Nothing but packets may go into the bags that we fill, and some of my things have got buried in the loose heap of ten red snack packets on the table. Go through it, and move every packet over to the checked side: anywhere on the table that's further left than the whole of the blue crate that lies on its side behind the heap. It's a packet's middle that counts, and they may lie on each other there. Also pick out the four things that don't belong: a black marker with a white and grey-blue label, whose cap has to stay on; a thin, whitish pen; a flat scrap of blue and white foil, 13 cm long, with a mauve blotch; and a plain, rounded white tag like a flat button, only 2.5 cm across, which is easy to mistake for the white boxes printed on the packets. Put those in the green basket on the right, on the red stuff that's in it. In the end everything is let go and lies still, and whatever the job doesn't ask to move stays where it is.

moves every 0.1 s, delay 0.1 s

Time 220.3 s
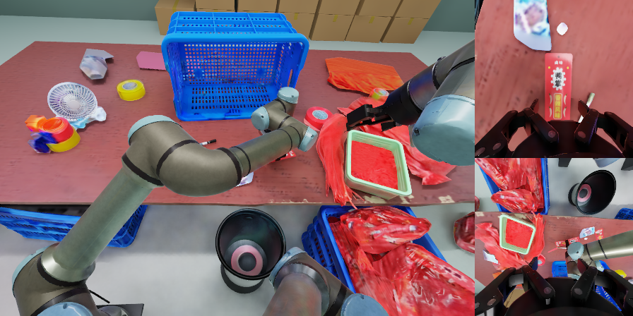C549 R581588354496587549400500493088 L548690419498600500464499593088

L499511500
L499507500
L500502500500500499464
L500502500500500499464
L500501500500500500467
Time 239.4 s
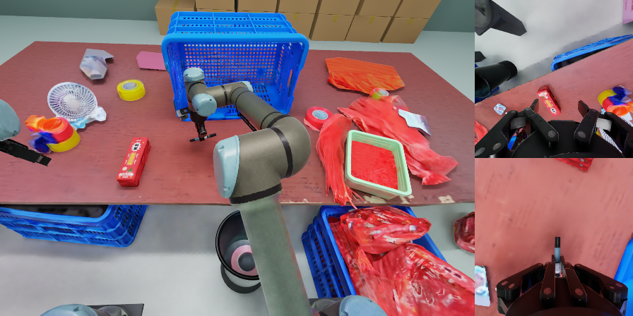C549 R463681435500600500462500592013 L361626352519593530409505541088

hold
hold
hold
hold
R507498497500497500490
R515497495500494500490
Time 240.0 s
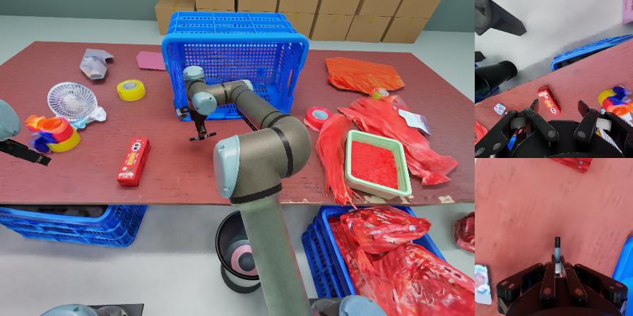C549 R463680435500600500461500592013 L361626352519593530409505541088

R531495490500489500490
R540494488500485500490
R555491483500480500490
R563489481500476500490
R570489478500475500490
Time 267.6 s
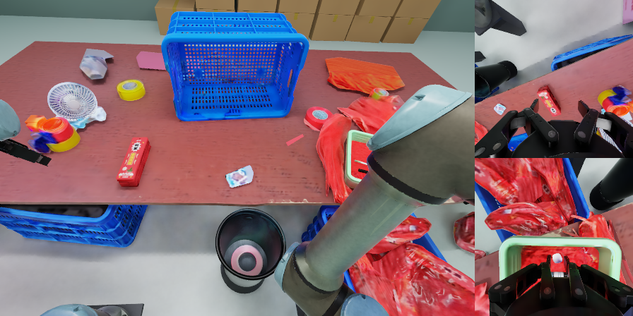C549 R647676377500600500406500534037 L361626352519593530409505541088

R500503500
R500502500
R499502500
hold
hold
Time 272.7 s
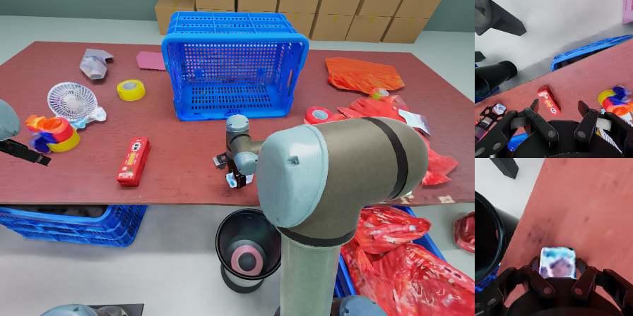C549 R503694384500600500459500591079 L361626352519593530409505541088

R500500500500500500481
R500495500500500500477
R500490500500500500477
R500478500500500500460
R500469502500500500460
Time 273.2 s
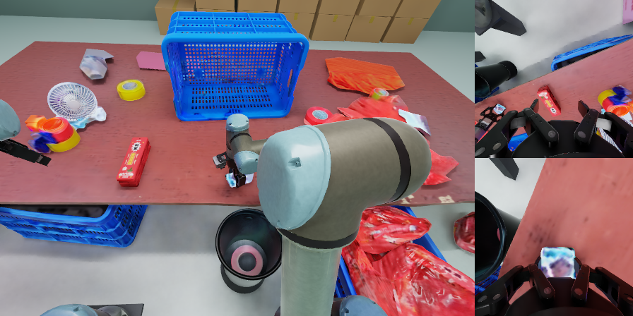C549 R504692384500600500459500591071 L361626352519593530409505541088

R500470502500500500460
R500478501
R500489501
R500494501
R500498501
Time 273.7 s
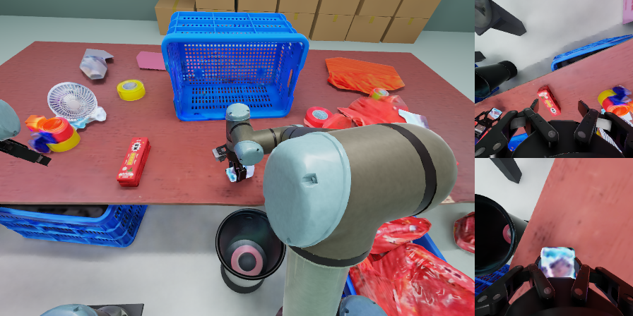C549 R504683384500600500459500591071 L361626352519593530409505541088

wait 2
R507497501500497500490
R514496502500495500490
R531492504500488500490
R542490505500483500490
R559486507500476500490
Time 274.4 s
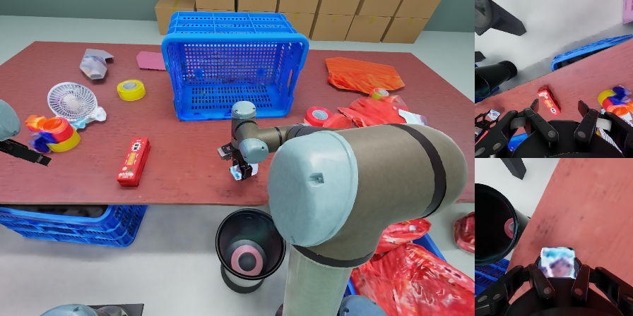C549 R510681386500600500451500587071 L361626352519593530409505541088

R566484507500474500490
R572482508500472500490
R572482508500472500490
R572483508500471499490
R573483508500471499490
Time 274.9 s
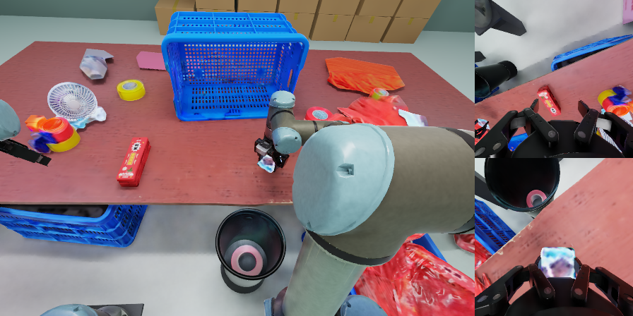C549 R540673391500600500420500559071 L361626352519593530409505541088

R572482508500471500490
R572481509500471500490
R572481509500471500490
R572481510500471500490
R573481510500471500490
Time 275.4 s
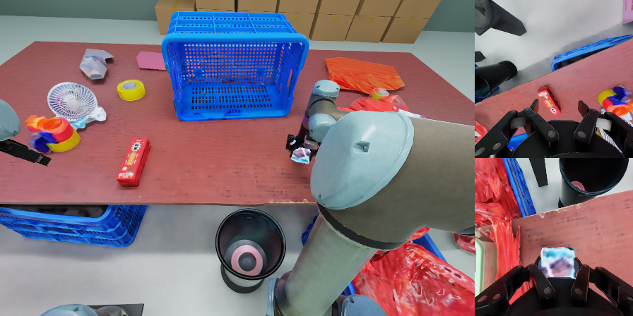C549 R573665396500600500402500517071 L361626352519593530409505541088

R572482509500471500490
R572484509500471500490
R573485509500471500490
R573489509500471500490
R573491509500471500490
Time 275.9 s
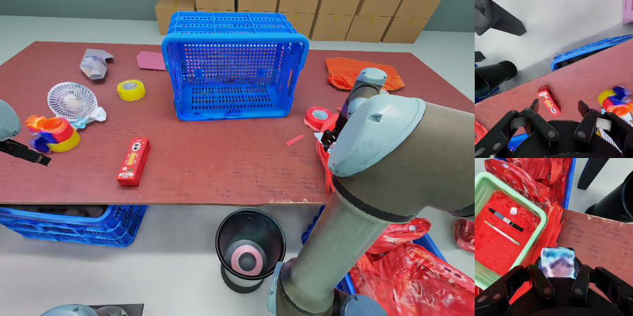C549 R605657402500600501404500472071 L361626352519593530409505541088

R574494509499471500490
R574496510499470500490
R574499509500470500490
R574501509500470500490
R573507509500471500490
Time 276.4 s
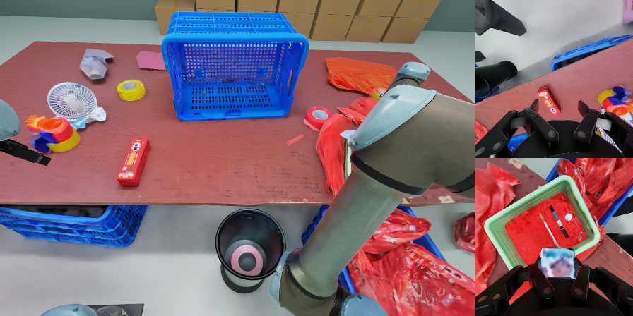C549 R638654407500600500427501432071 L361626352519593530409505541088

R572513509499471500490
R560532507500476500490
R548548506500481500490
R526554503500490500490
R513548502499495501490
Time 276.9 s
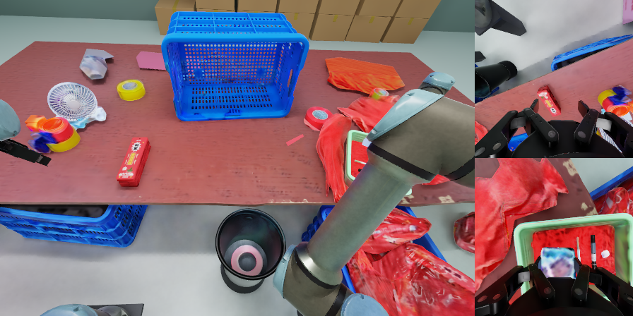C549 R665666412501600501458501409071 L361626352519593530409505541088

R503533500
R501525500
R500513499500500500517
R499509500500500500517
R500504500500500500517
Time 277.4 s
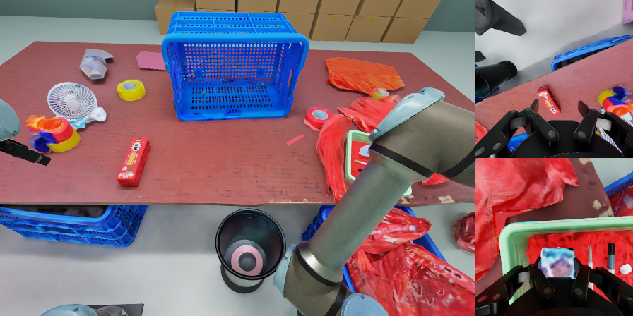C549 R667678412500600500460500408073 L361626352519593530409505541088

R500503500500500500512
R499502500
R499502500
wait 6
R500495500
R500490500
R500474500
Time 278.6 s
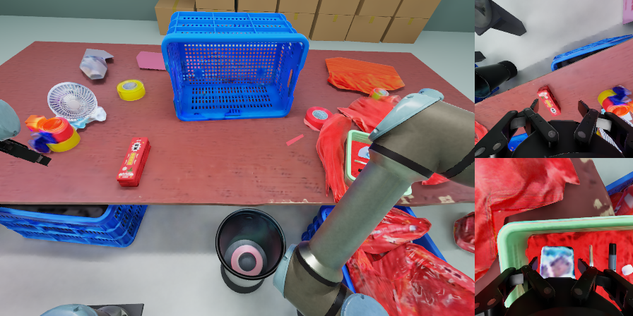C549 R667678412500600500460500408088 L361626352519593530409505541088

R501460501
R501444501
R501438500
R501440500
R501448500
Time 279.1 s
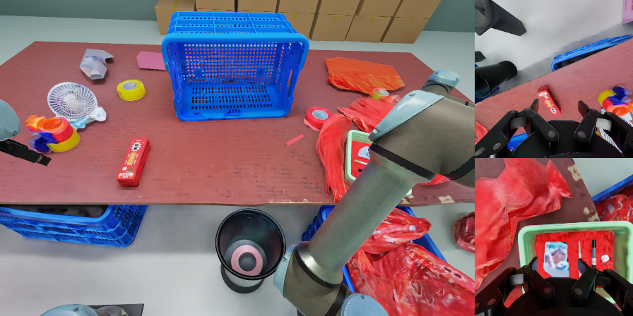C549 R667659412500600500460500408088 L361626352519593530409505541088

R501464500
R501474500
R500487500
R501492500
R500496500
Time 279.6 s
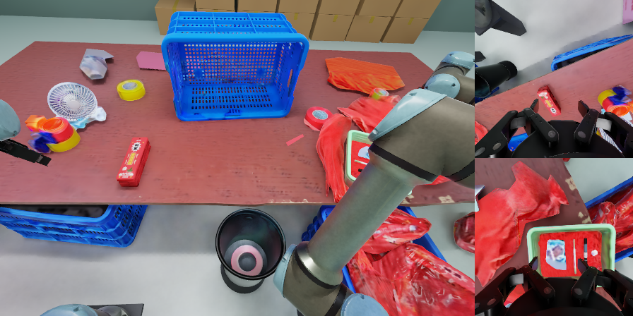C549 R667647412500600500460500408088 L361626352519593530409505541088

R501496500
R500497500
hold
hold
hold
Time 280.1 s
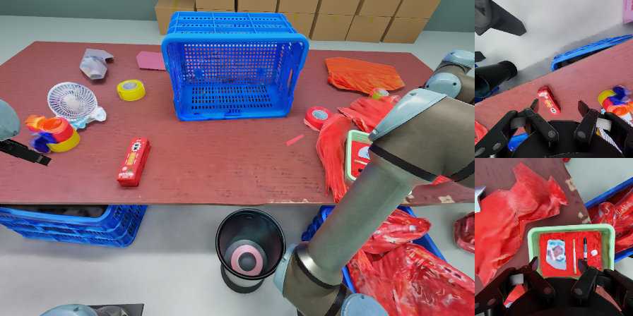C549 R667646412500600500460500408088 L361626352519593530409505541088

hold
hold
hold
hold
hold
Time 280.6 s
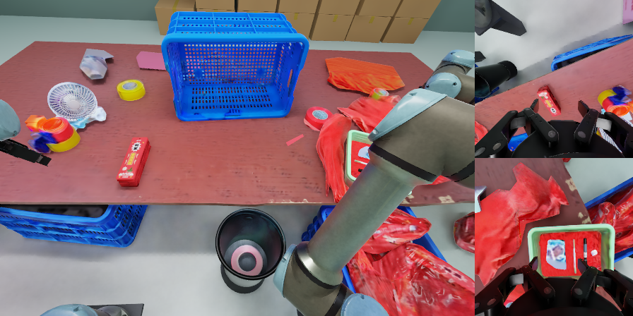C549 R667646412500600500460500408088 L361626352519593530409505541088

hold
hold
hold
hold
hold
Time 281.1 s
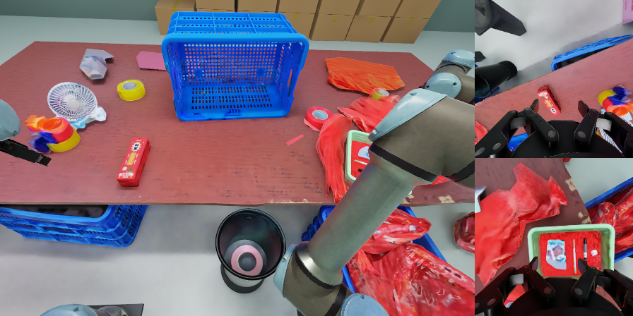C549 R667646412500600500460500408088 L361626352519593530409505541088

done
